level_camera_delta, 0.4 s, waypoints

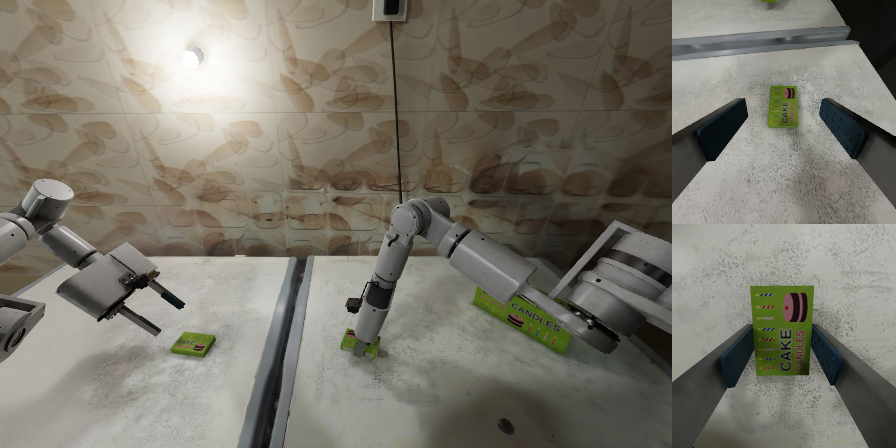R 55 520 466, -20 98 7, 33 0 94, 51. L -381 467 490, 71 69 -10, -14 0 -99, 72. Base. Camera 557, 0 44 90, 100 1 0

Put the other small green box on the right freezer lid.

R500502502500500500498 L499499500501499500499 B500500500
